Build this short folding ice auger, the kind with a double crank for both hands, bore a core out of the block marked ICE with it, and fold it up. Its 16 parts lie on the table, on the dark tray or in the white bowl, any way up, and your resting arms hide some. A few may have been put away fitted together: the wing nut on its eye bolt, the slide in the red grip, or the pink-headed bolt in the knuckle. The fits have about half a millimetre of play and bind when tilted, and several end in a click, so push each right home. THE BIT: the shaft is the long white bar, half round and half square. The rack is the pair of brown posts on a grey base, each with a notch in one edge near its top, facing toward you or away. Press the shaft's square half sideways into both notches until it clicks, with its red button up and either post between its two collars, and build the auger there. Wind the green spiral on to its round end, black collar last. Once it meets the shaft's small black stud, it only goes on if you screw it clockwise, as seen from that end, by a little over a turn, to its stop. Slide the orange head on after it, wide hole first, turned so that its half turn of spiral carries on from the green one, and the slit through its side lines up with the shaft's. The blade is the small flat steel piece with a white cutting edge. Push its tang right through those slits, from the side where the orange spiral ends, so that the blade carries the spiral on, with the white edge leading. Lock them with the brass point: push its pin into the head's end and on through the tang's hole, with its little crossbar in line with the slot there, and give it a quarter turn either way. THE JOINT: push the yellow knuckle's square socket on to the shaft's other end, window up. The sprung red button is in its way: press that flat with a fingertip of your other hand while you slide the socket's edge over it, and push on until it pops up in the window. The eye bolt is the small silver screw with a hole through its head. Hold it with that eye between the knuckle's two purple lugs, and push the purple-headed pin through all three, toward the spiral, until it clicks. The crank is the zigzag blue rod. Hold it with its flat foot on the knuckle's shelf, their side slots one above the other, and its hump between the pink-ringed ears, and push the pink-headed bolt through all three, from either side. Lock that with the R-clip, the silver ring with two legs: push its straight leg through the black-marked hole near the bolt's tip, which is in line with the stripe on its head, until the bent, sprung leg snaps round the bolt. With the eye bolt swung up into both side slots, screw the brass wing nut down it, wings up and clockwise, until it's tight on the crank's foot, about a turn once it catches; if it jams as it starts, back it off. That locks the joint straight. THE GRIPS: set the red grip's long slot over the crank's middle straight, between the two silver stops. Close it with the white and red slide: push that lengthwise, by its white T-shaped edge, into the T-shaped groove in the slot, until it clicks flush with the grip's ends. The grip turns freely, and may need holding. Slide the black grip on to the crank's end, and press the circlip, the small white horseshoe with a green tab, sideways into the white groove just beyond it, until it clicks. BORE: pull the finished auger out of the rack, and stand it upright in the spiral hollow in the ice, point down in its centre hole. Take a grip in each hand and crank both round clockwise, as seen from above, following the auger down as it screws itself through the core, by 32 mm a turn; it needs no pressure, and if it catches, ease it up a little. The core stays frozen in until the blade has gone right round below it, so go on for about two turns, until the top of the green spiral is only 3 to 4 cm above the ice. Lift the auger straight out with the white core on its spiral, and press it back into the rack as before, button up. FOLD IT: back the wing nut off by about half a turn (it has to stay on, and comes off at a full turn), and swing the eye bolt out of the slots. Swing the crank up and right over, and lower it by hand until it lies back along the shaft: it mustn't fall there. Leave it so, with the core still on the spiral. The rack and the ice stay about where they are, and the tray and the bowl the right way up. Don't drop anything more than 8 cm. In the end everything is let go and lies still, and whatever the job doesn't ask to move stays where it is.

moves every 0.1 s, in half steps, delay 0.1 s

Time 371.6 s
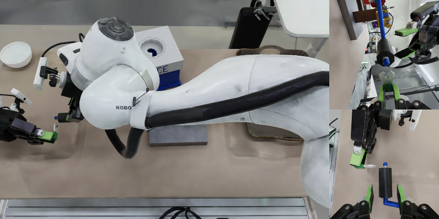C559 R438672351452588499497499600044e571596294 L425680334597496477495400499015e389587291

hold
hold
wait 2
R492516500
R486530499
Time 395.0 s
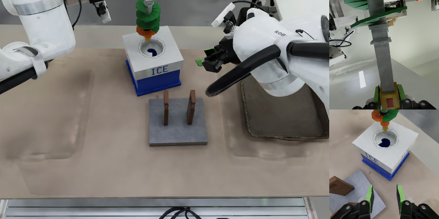C559 R532660390442570542558500581042e596579257 L496606419595494531468495595031e406585284

L497504505
hold
hold
L500506502
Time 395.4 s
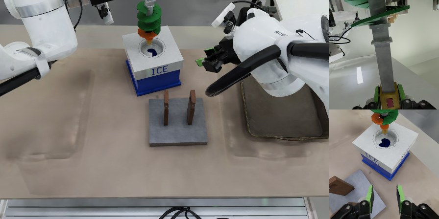C559 R532660390442570542558500581042e596579257 L496606419595492531468496595031e407585285

L500506502
hold
hold
hold
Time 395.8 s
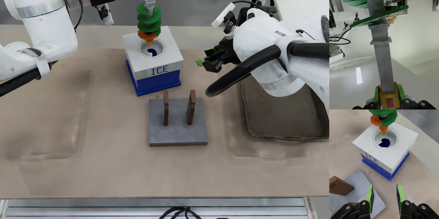C559 R532660390442570542558500581042e596579257 L496607419595493532468497595031e407585285

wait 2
L500514502499500496490
L497528503500500492490
L498538501502500492490
L498530500
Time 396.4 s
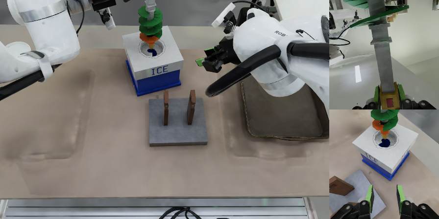C559 R532660390442570542558500581042e596579257 L495611420594490532468498595031e407586286

L499518498
L500508498
L500512500
L500512500
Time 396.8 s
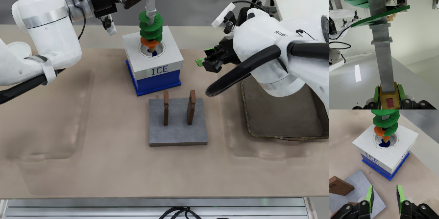C559 R532660390442570542558500581042e596579257 L495615420594489532467498595031e408586288

L498514500
L499514498
L499512498
L500510498
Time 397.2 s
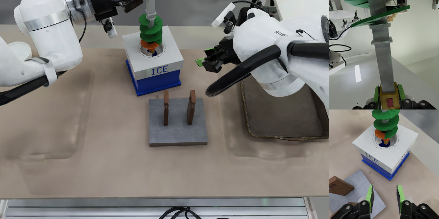C559 R532660390442570542558500581042e596579257 L495618420594489532467498594031e408587288

L500504500
hold
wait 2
L498508500
L500520500498500500490
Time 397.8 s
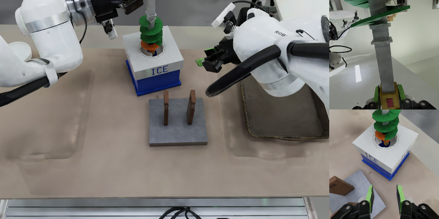C559 R532660390442570542558500581042e596579257 L495619420594489532467498595031e408587289

L500518498
L500512498
L498508500
L498514500
